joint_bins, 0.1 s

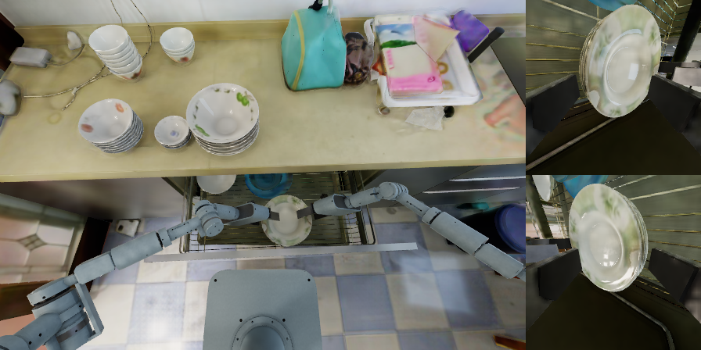R joints -36 58 35 -71 83 52 3, 481 -180 -225, -6 60 -79, 7 -79 -61, 88. L joints 34 85 -22 -71 -44 43 -54, 464 -17 -225, 5 -60 -80, 7 -80 60, 88. Base. Head 0 68. Camera 304 0 642, 37 0 -93, 0 -100 0

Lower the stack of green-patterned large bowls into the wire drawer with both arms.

128 127 128 127 128 128 129 255 128 128 128 126 128 129 128 255 128 128 128 128 128
